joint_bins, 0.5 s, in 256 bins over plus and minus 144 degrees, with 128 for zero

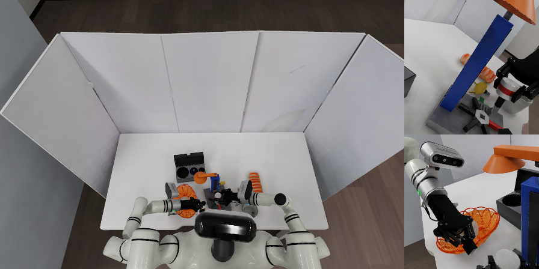R joints 4 110 -108 -87 83 60 -64, 283 -8 117, 20 83 -51, 92 -34 -19, 32. L joints 0 -104 107 68 74 65 -103, 254 68 88, 20 -88 -44, -76 -42 49, 0. Camera -84 42 1311, 52 3 -85, 2 -100 -2

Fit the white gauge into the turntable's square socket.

126 130 126 129 126 125 118 84 127 129 130 133 133 124 125 0
